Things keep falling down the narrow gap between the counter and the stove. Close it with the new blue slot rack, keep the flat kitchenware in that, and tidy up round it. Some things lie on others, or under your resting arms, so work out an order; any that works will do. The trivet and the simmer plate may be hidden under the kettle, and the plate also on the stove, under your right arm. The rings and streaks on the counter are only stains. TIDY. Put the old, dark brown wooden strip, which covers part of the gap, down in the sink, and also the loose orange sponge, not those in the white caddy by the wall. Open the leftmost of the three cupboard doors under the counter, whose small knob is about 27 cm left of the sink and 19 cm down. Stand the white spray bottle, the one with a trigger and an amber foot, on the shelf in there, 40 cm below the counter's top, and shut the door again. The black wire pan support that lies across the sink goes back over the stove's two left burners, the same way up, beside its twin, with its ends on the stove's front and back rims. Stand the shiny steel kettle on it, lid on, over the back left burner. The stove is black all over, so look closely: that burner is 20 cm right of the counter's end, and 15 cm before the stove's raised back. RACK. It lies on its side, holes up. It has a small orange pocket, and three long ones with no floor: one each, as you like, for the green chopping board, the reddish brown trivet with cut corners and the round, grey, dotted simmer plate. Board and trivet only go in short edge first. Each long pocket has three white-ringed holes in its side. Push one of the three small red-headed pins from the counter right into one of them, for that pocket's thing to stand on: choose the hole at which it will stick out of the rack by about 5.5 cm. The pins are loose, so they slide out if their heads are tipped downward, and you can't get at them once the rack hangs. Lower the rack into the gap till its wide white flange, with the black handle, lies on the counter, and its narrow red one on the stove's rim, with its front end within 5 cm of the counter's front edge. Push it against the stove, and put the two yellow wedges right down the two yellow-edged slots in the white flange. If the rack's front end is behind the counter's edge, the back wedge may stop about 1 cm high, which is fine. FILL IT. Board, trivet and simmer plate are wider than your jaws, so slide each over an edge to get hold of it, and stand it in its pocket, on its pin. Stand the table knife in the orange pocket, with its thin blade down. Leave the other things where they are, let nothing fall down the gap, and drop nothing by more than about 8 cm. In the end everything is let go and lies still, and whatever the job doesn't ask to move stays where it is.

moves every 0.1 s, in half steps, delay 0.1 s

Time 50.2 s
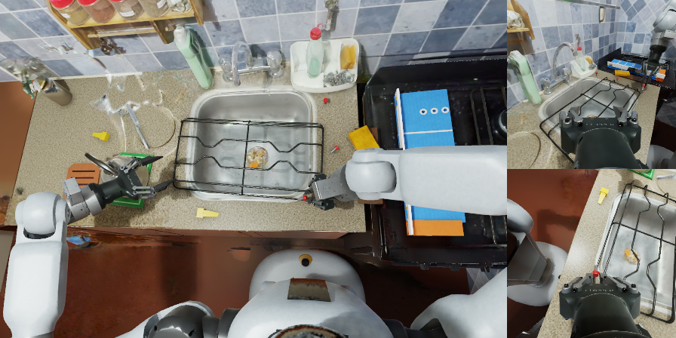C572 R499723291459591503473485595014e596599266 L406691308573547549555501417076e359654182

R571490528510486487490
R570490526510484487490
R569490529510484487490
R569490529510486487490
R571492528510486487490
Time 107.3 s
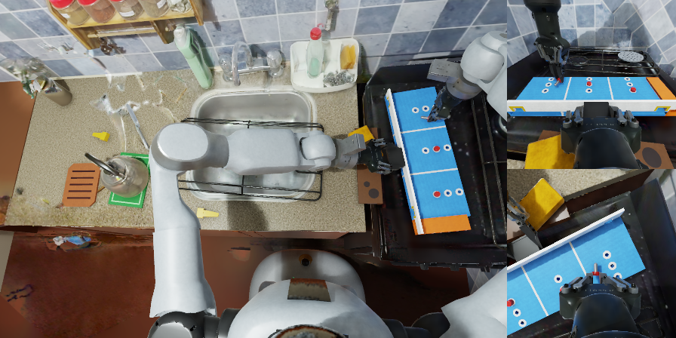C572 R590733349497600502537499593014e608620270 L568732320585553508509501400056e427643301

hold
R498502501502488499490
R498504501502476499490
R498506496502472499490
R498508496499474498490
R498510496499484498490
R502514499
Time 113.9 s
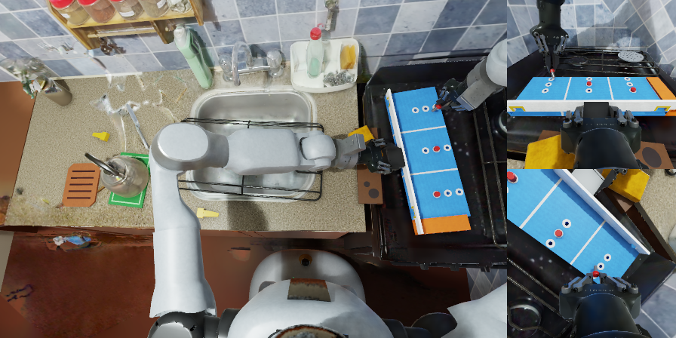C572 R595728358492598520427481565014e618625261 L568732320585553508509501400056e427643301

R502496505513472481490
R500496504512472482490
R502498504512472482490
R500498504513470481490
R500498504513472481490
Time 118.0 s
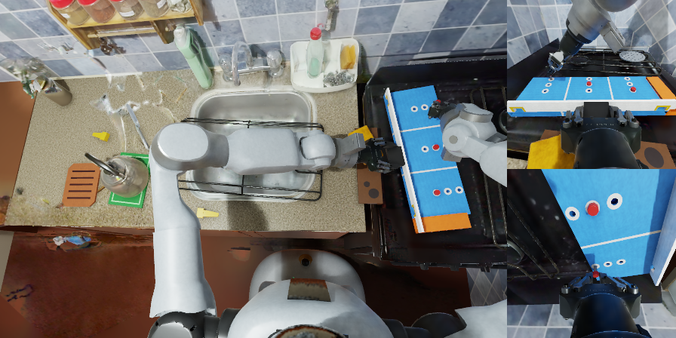C572 R598733363514574566402503518014e626630249 L568733321585553509510501400056e427643301

R503506497 L500500496
hold
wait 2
R503506501503500501490
R501510502504500500490
R500508500504500500514
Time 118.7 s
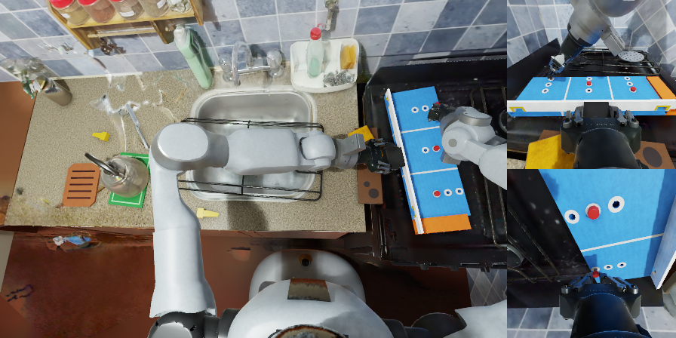C572 R598735363514574566402503518014e626631249 L568733321585553508509501400056e427643301

R500502500502500499513
R500500500500500500511
R499502498 L501500506
L501500506
L501500506
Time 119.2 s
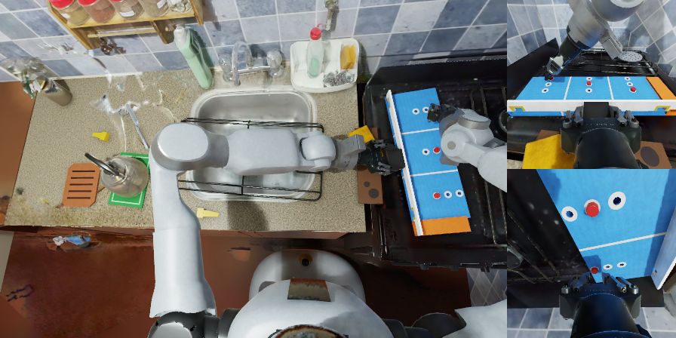C572 R598736363514573567402503518026e627631248 L568733320585553508509500400056e427643301

L501500506
L501500506
L498500505
L498500505
L500500504
L500500504
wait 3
R497472488
R495444478
R495434483501500502500
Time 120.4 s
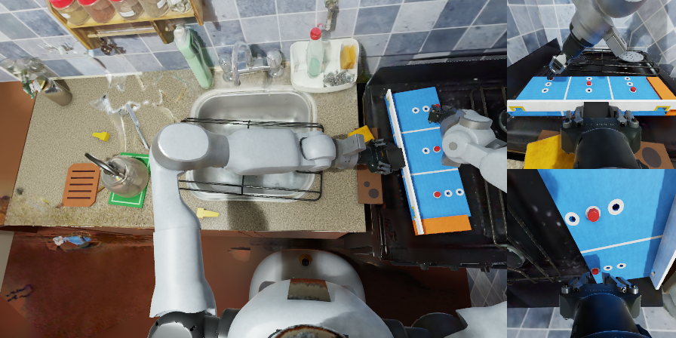C572 R598731360515574566402503518026e628631245 L568733320585553508509500400056e427643301

R491434480499496507505
R491430475498496510505
R491424475500496511500e524518430
R494448485501496506500e516520456
R495450485501498508505
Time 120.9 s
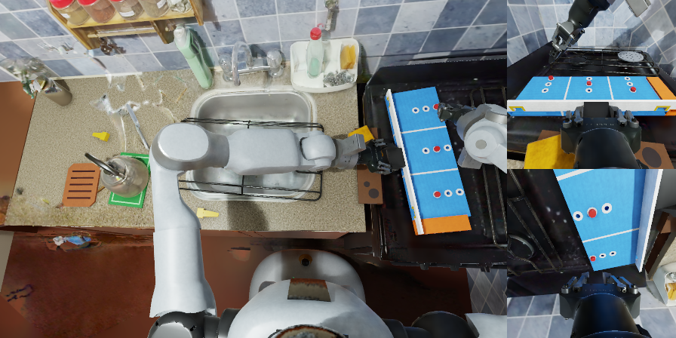C572 R596716353506576564401496514031e633632230 L568733320585553508509500400056e427643301

R491440475498496510505
R491426475499496512500
R496446486501498508500
R498448486501498506505 L500494500
R492442473498496510505 L500488500
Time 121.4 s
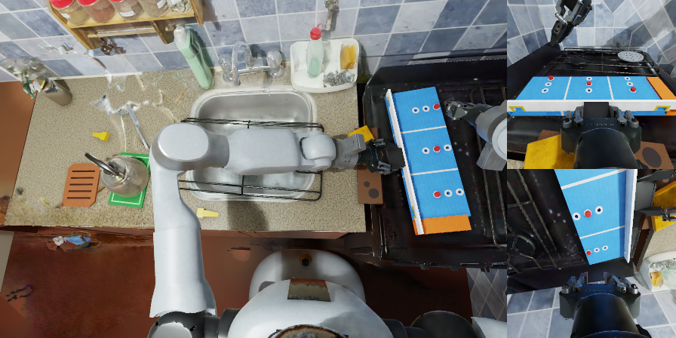C572 R595705347499579561401489512036e635635221 L568733320585553508509500400056e427643301

R491424475500494511500 L499482498
R496448486501496506500 L501484497
R502474499 L501466497
R503494501 L501446497
R503496501 L504432498
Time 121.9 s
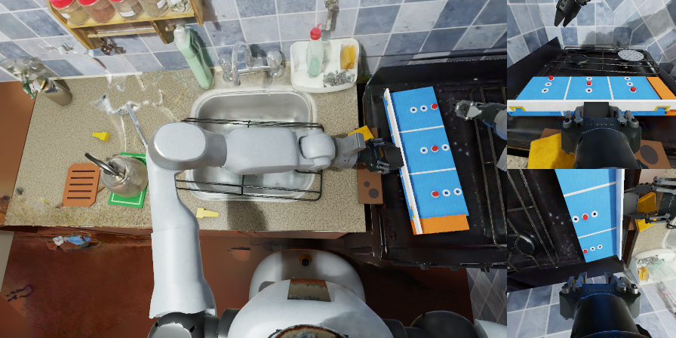C572 R593695344493579561402484509039e636638216 L566727321584554509510501400056e426640301

R503496501 L505438496
R501496502 L504448494
R501496502 L504464494
R501496502 L504468494
L502468495
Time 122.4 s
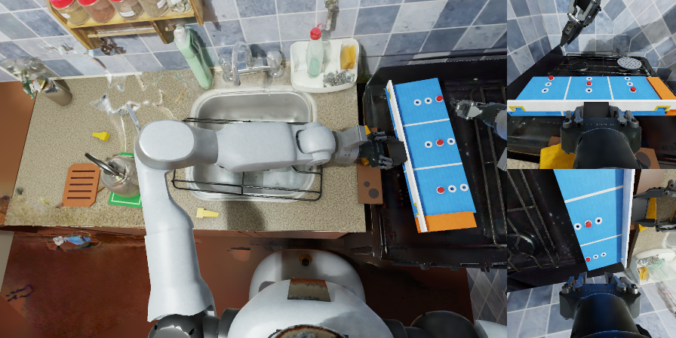C572 R594695344493579561402484509039e636638216 L565721321584554508510501400056e423635300

L505464498e486500497
L505470496e486504497
L506472493
Re498486501 L506472493
Re498484501 L505470496
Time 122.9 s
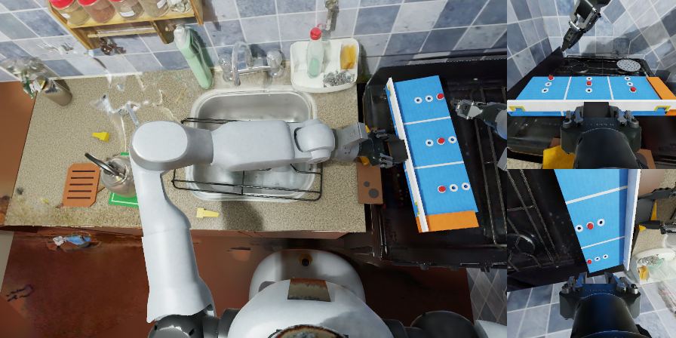C572 R594694344493579561402484509039e636637216 L565716321584554508510501400056e421634300

L505474496
L505480496
L507484495
L507484495
L507486495
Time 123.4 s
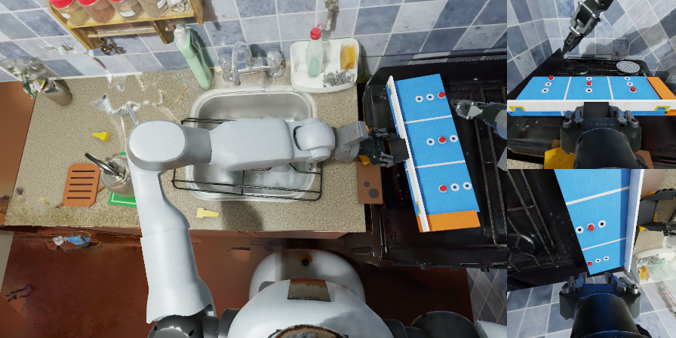C572 R594695344493579561402484509039e636636216 L565715321584554508510501400056e420634299

L507486495e494506501
L504488498
L501496497
hold
hold
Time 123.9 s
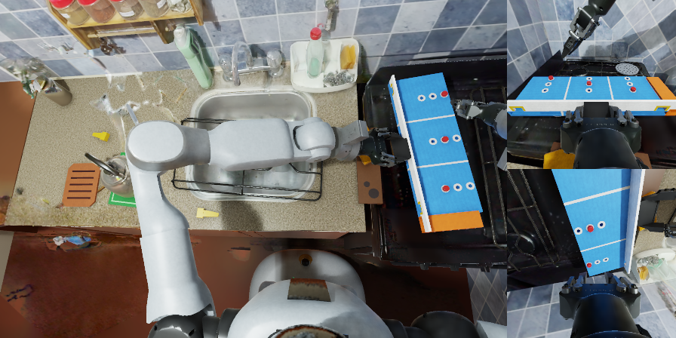C572 R594695344493579561402484509039e635636216 L566713320584553508509501400056e419633299

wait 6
L475484502500502504490
L449470503501502508490
L444460507504502509490
L445466498502504510490
L443464499502504510490
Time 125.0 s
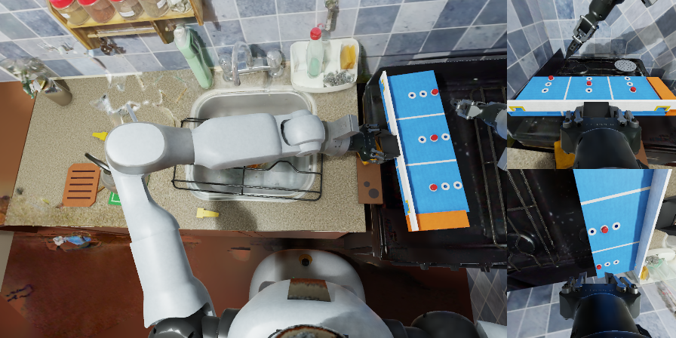C572 R594695344493579561402484509039e635636216 L555706320581558506506502400056e412626295

L443466503504502509490
L444466501504502509490
Re497484499 L440466498502502510490
Re497482499 L444464501503502507490
L444466503503502507490
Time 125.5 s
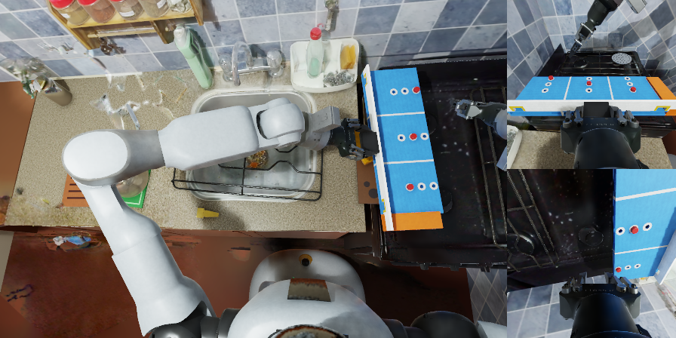C572 R594694344493579561402484509039e635634216 L540697321576564507504505400056e401617288

L441466500504502509490
L444466503504502509490
L444466501504502509490
L439466501504502509490
L444464501503502507490
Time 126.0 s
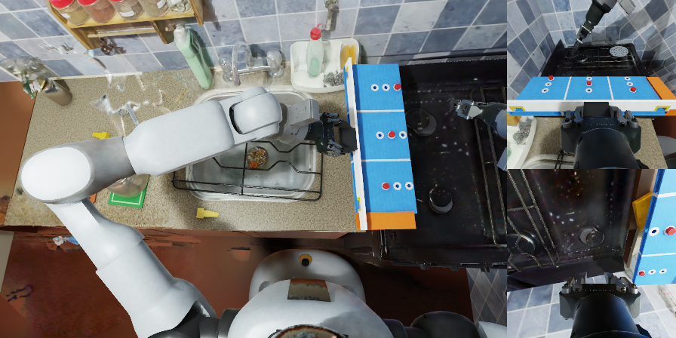C572 R594695344493579561402484509039e635633216 L524689320571570507501508400056e393610278

Re498482501 L444466501503502507490e481456456
Re496480500 L440464502504500509490e483452451
L443464503504500509490
L442468502503500507490
L439466501503502507490
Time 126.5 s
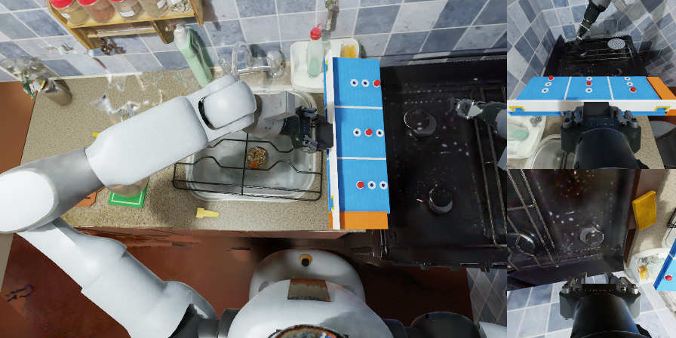C572 R593694344493579561402484509039e635631216 L509680320565575507499511401056e386602267

L442466502503502507490e485464452
L443464503503500507490e491460449
Re496478500 L438462503506500508490
Re496476500 L443466503506500508490
R472506497496500502500 L446468502503498507490
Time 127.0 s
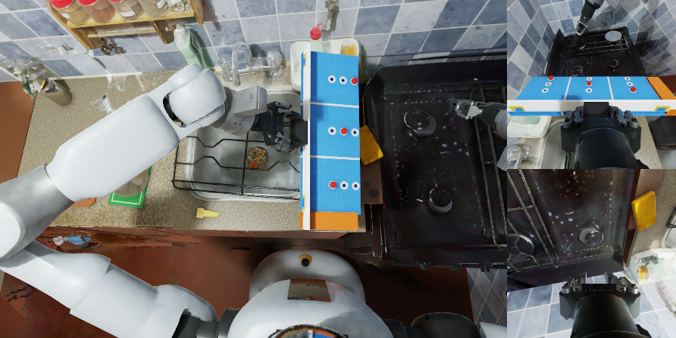C572 R594694344493579561402484509039e634628217 L494671319560580509495514401056e381596256

R441512495495498504500 L444468501503500507490e491476454
R428516490493496503500 L443464503505500507490e494474450
R453514492495496502500 L463476505
R456512493496496502500 L462478503503498503490
R440516492495498504500 L449474498502500505490
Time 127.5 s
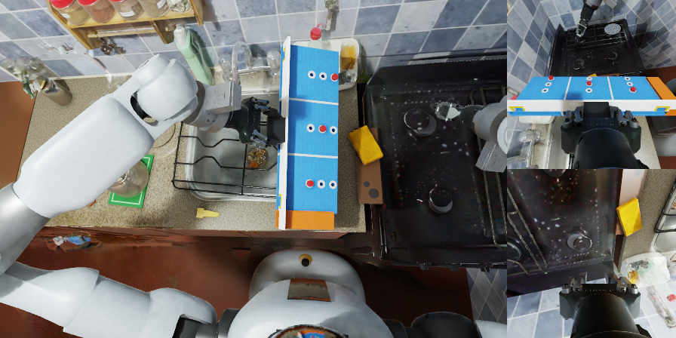C572 R580697343489581558402480509039e631621223 L482665318555583510494517402056e379593246

R427518488493496503500 L444464501505500507490e494484457
R455514491495496502500 L465476505e503480468
R457512492496498502500 L462478503504500505490
R441514491493498505500 L449476498503500507490
R429516487493496503500 L442464502505498507490
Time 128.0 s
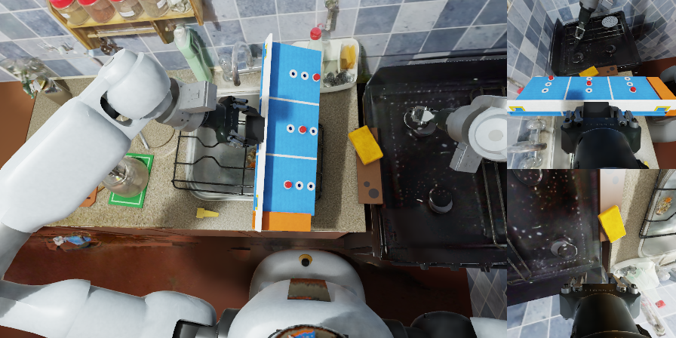C572 R564700341484583553403476508039e628615231 L470659318551585512492519402056e377591238

R457512492e488492527 L464476503
R457514491496498502500e491498528 L464478503503500503490
R441516491494498507500 L449476498504500505490e498490466
R432518489493496505500 L442466502507500506490e498490460
R457512492 L461478502
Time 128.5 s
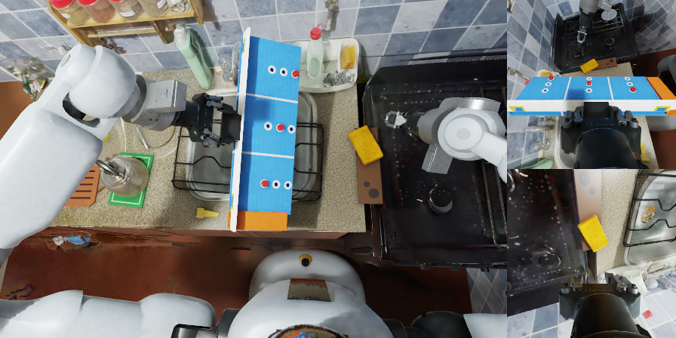C572 R549703340479584549404472507039e623612240 L458652317546587515489522403056e374591231

R457512491496498502500 L461478502503498503490
R443514490493498505500 L446476497502498505490
R432516489493496505500e474494546 L439468501505500507490e498494466
R461512495e485502531 L461480502e506488473
R460512494496500502500 L460482502504498505490
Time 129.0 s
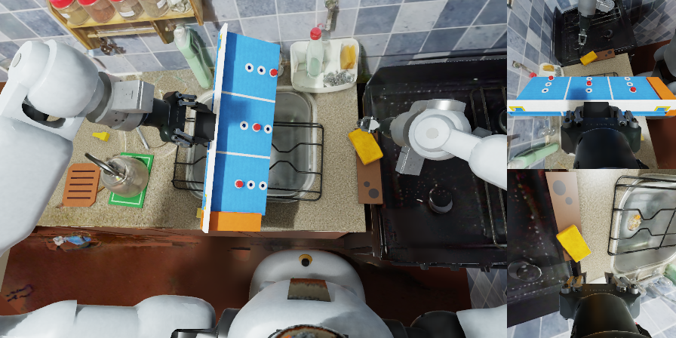C572 R536706337475586545405469506039e618609250 L446647316542589517488524404056e373590224

R444514492495500502500 L446480497505498507490
R433516492495498502500 L438472499506498508490
R462512497e482502528 L461482500e511486475
R463512496497498503500e483506527 L460484502504498505490e515482474
R448514497496500506500 L444484501506498508490
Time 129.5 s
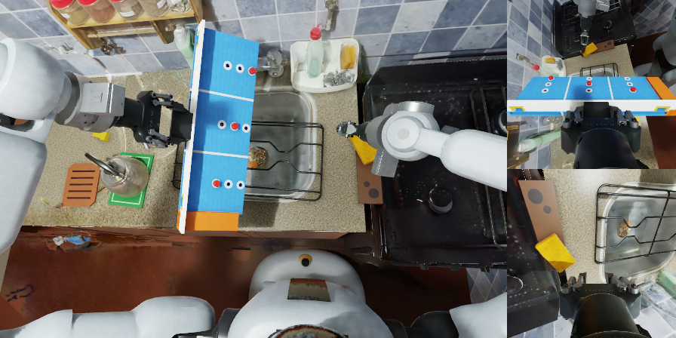C572 R522709335471586541407465507039e612609259 L435644315537591520486526405056e374589219

R436516493495498504500 L435482500506498508490
R461510495 L461488500
R462510499496500502500e478506529 L458492503502498505490e522478480
R449514498495500504500e471510539 L443496503502500510490e528470475
R434518494495498504500 L431494506505498511490
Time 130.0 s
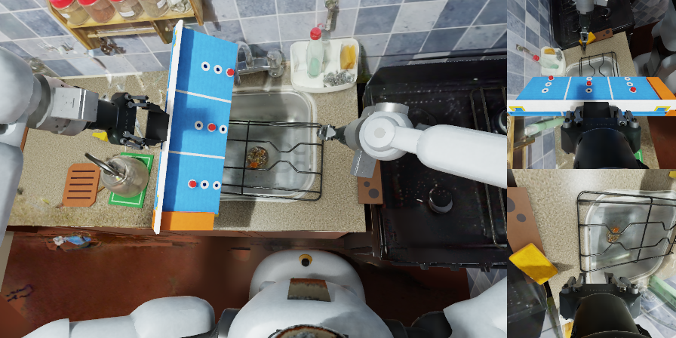C572 R507712333466587536408461507039e605611267 L421641315530593522483528405056e376587213

R462512497 L455496502502496505490
R462512497498500501500 L458500503502496505490e521480484
R448514497497500503500 L443506505502498510490e528474483
R434518494495498504500e459518542 L431504506501496513490
R462512499e474516526 L457502506501498508490
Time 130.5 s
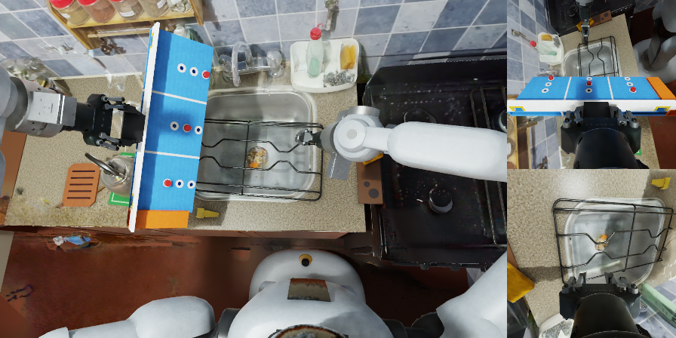C572 R491715330462587532410457507039e597614276 L407643315522595524482528406056e380583210

R462514499498500501500 L457504506501498508490e525478491
R448516497496500502500 L443508505502498510490e531472491
R435518491495498504500 L431510506501496513490
R461512500 L455504507501496508490
R463514501498500501500e470516522 L459506507501496508490
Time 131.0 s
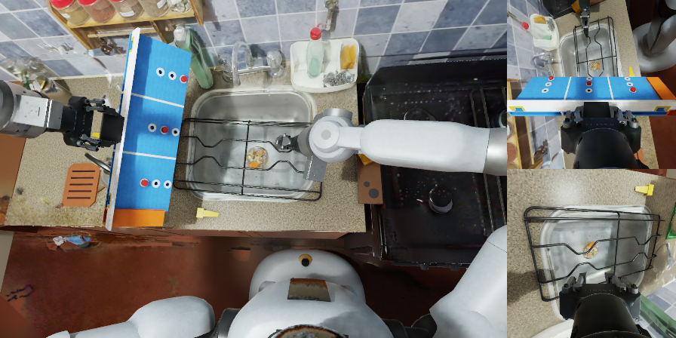C572 R477718328457586528412454508039e588619284 L394645317513596525481527406056e385579209

R447516499496500502500e462522528 L444512507503498512490e530476500
R438518494497498503500 L438514508501498513490e538470501
R462512499 L456508504500496509490
R471512499500500500500 L463508505501496506490
R471510499498500501500 L465506505501498506490
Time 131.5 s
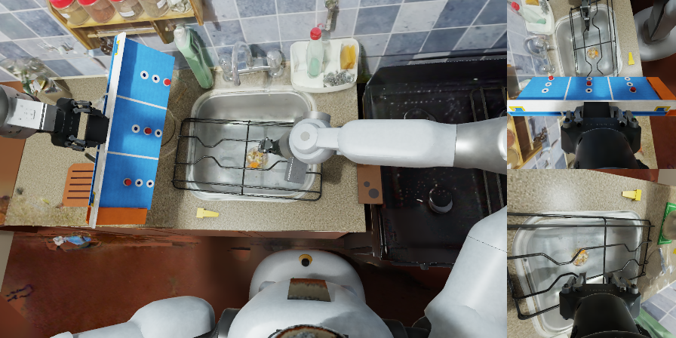C572 R464720325454586524413451508039e581624289 L383648318504597525479526406056e389576210

R471510499e478518514 L467508504501498506490e529480507
R479510503e483518512 L474506505e536476506
R483510501500500500500 L477504502500498504490
R488508503 L479504503
R492508506 L482500504502498504490
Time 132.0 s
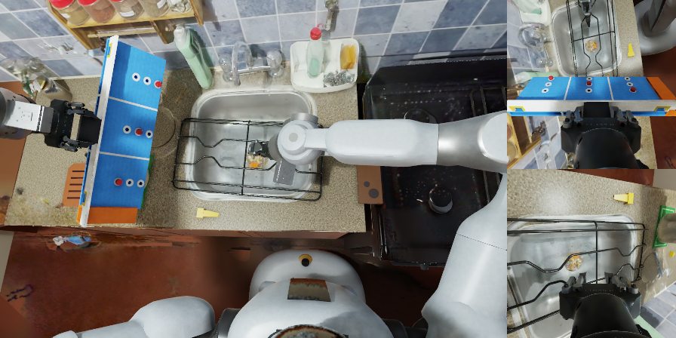C572 R459721324453585522414450509039e577628292 L378650318502597525479525406056e393573211

R493508503502500499500 L482500504e524484505
R493508503e492510506 L486502502502498504490e529482507
R493508503e492514506 L483502501
R495508502499502498500 L488502499
R502506504 L494500501
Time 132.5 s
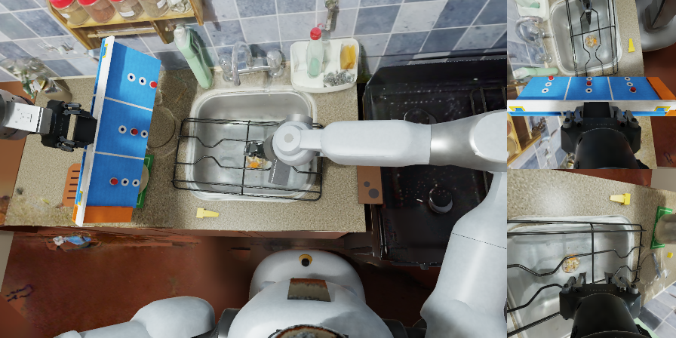C572 R455722324452585521415449510039e576631293 L375651319499597526479525406056e396571212

R506506508 L496496502e513492505
R507506506 L496496502e513492505
R507506506 L494496501
R507506506 L495498502
R504504505 L496498502
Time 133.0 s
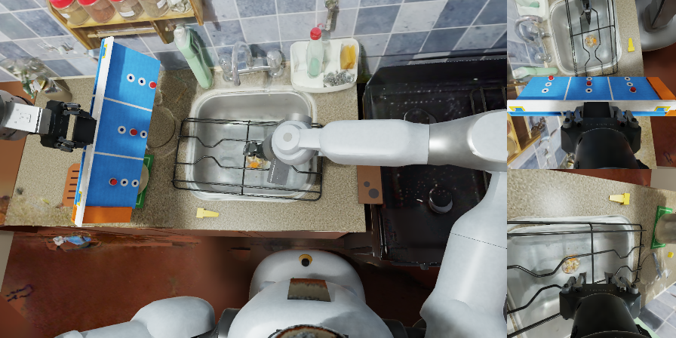C572 R456722324452585522414450510039e575631293 L374651319499597526479525406056e397571212

R503502503
hold
hold
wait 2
R487524506
R475550513
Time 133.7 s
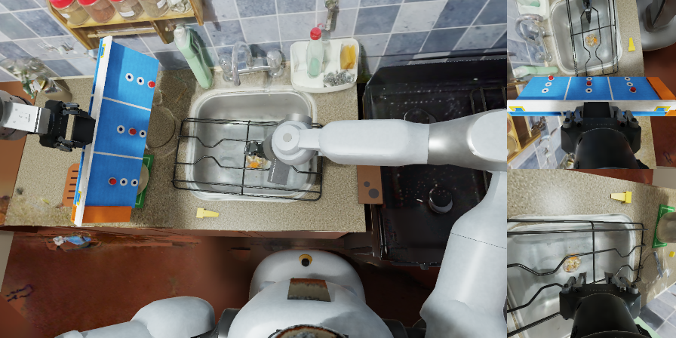C572 R455723325453585523414450509039e574633294 L374651319499596526479526406056e397571212

R472564515
R474562516e473562514
R480548513e482560510
R482536508498502501500
R489516505501500502460
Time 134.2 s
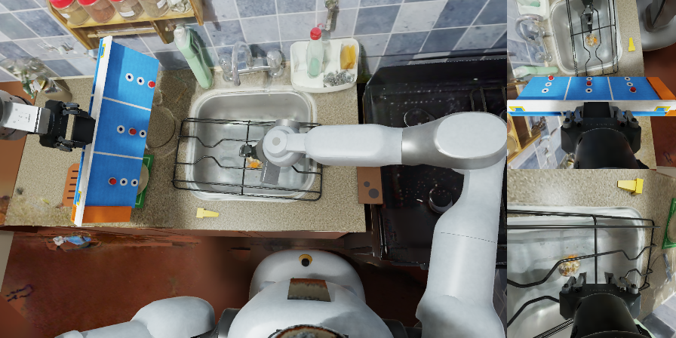C572 R449737328453585523414450509033e568642297 L374651319499596526479526406056e397571212

R496506502501500502460
R503502501500500500473
R503502501500500500493
R500500500500500500495
R501500502500500500495
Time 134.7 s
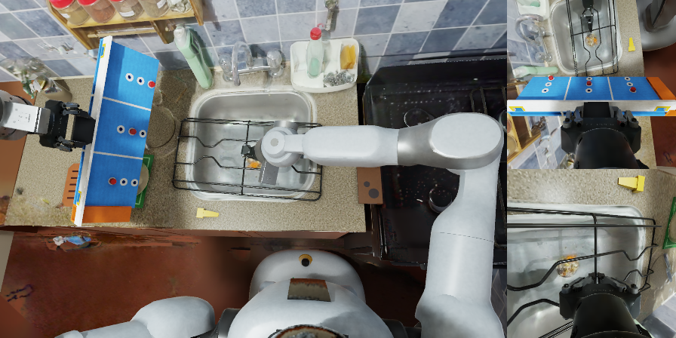C572 R449737328453585523414450509005e568643297 L374651319499596526479526406056e397571212

R501500502500500500495
R500476500
R500454500
R495432504e515492495
R489420509e515494495
R485422506502500505495
R488426503
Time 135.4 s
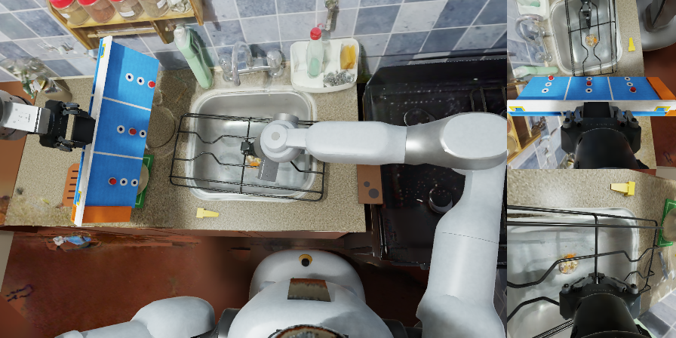C572 R450727327454586521413452510005e570641296 L374651319499596526479526406056e397571212

R488444507
R491466508504500505495
R493484505e502504499
R492484506
R492484506
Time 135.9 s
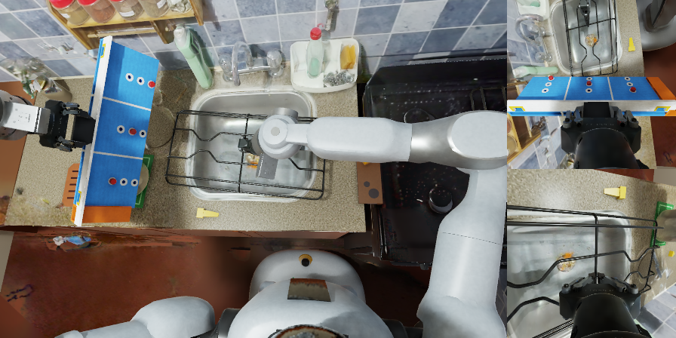C572 R450722328454586522413451510005e570639296 L374651319499596526479526406056e397571212

R492482506
R493486505
R495490504
R496496502
R498498501
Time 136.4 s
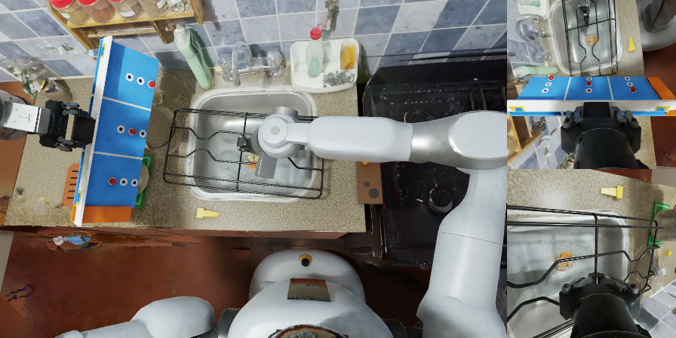C572 R449720328453585522414450509005e572639295 L374651319499596526479526406056e397571212

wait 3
R530494498502510499495
R559490494502518499495
R572490490502518499495
R569492487500518500495
R572494486500518500495e559512476
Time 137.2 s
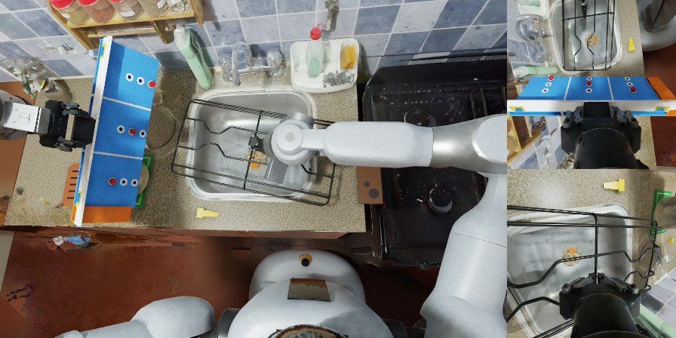C572 R461717328456584530416449520005e581638292 L374651319499596526479526406056e397571212

R571494488500518500495e559514476
R569494487498518501495
R569496483500518500495
R569496487500518500495
R571498488500518500495
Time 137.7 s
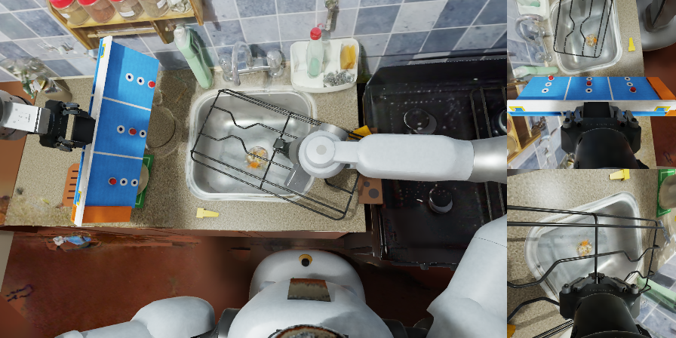C572 R480715326462584539423448536005e596639284 L374651319499596526479526406056e397571212

R575500487500520500495
R572502486499520498495e550516465
R571502487499518498495e547520464
R569500489498518501495
R569502489500518500495
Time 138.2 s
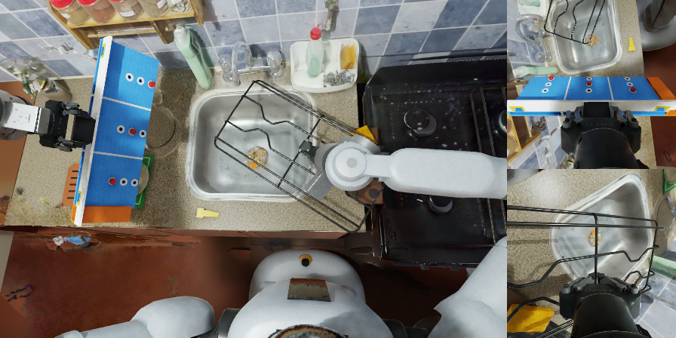C572 R497714324469584545429448548005e607641276 L374651319499596526479526406056e397571212

R569502489500520500495
R571504488500520500495
R572506490499520498495e542520456
R572506490499518498495e539524454
R569506489498520501495
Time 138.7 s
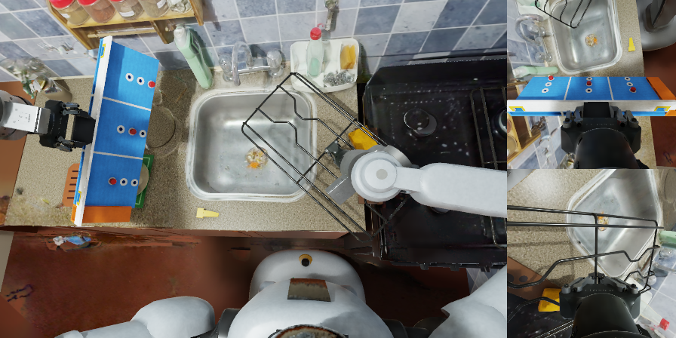C572 R515714323477583550440447560005e618643264 L374651319499596526479526406056e397571212

R568506490498520501495
R568508490498518501495
R571510488497518499495
R571512488497520499495
R571512488497520499495e527524447
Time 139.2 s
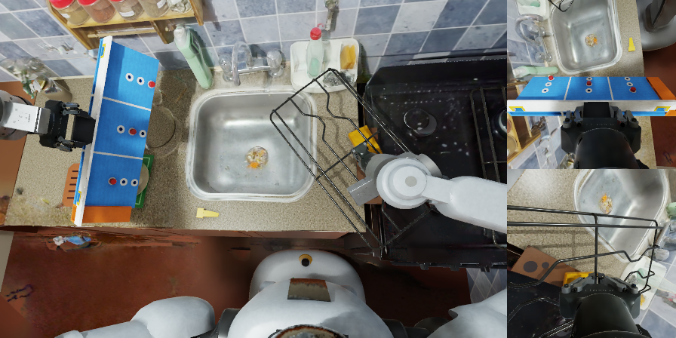C572 R533715321486584553452448570005e627646251 L374651319499596526479526406056e397571212

R572510490499520498495e527536442
R568510490498520501495
R567512488496520502495
R571514487497520499495
R569514489497520499495
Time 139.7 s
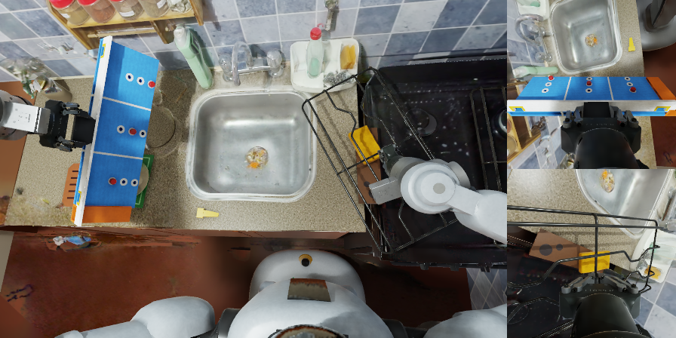C572 R551716320496584554466448578005e632654237 L374651319499596526479526406056e397571212

R565514489498520501495
R569516489498522501495
R569516489497520499495
R568518490496520500495
R571518493496522500495
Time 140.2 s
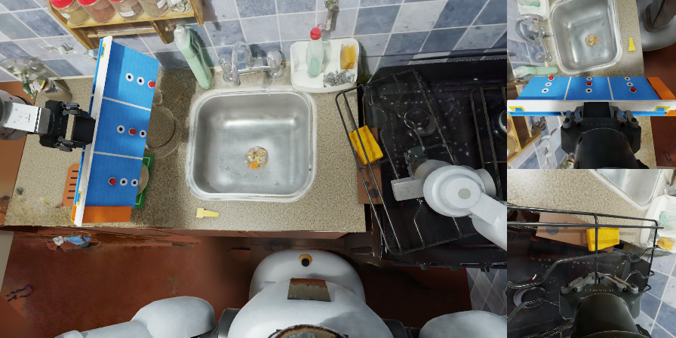C572 R568719318504585553480449584005e634661224 L374651319499596526479526406056e397571212

R572516495497522499495e500526461
R570518495496520500495
R570520495496520500495
R574518498496520500495
R556532499496516502495
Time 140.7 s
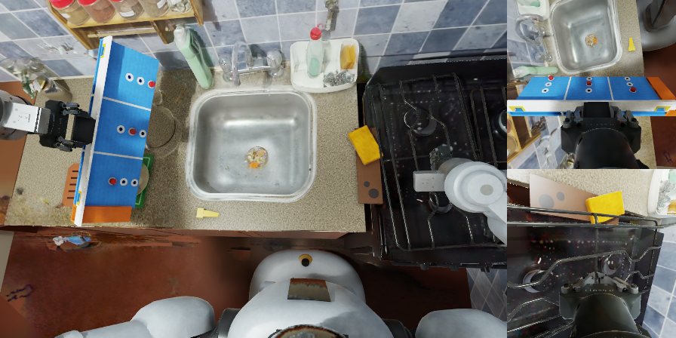C572 R586722318514586550496450587005e634665216 L374651319499596526479526406056e397571212

R547548497497512499495
R524556496497506499495
R504556494
R495548493
R498532495
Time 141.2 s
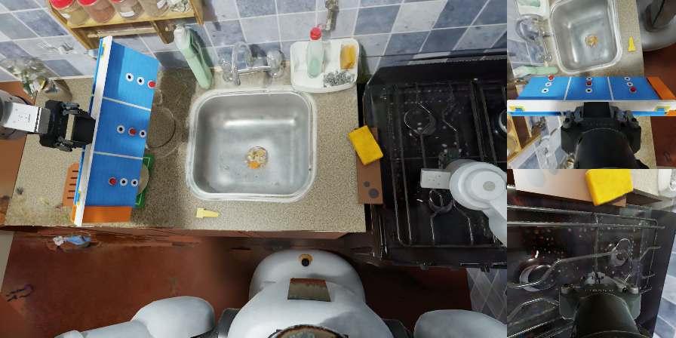C572 R592732319517586548501451587005e634669212 L374651319499596526479526406056e397571212

R493524494
R492522497
R489524494
R489522494
R494512496
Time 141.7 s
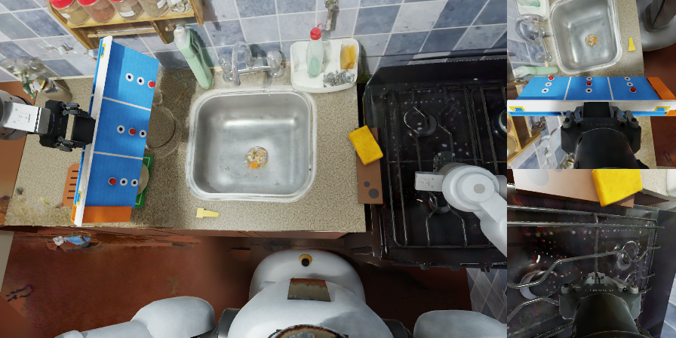C572 R590737319517586548501451587005e632674212 L374651319499596526479526406056e397571212

R496514495
R498516496
R496520495e491524495
R496518495e490526493
R495512493499500503531
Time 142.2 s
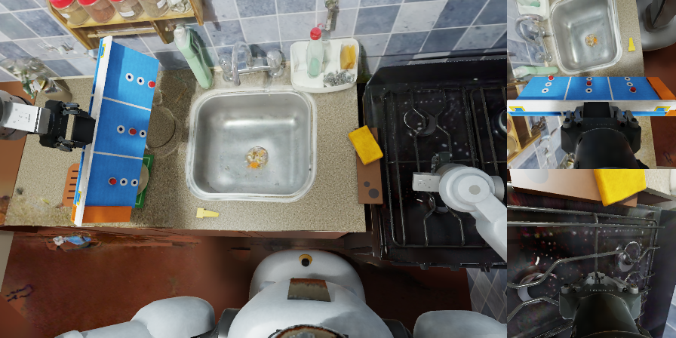C572 R590740319517586548501451587005e631677212 L374651319499596526479526406056e397571212

R498506495498500501531
R498508490496500500524
R493518484494498501507
R493520484494498501500
R494514487
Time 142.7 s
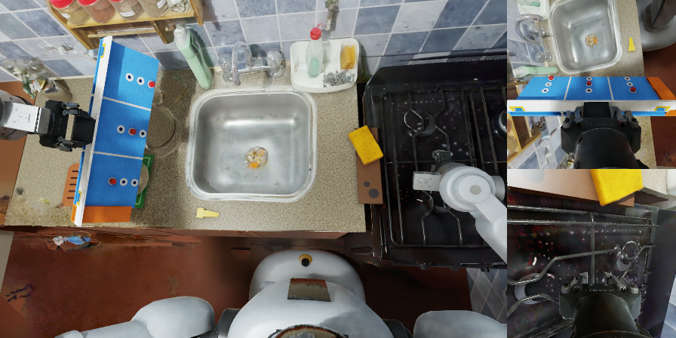C572 R590739319517586548501451587035e631678212 L374651319499596526479526406056e397571212

R496508491
R497504497
R497502499
hold
hold
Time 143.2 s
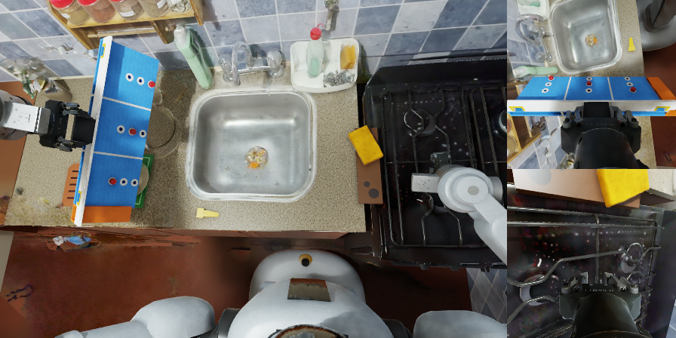C572 R590740318517586548501451587035e631677212 L374651319499596526479526406056e397571212

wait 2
R497464493
R495430485
R504420494502498505500
R509436500501498513500
R527464512500500520512
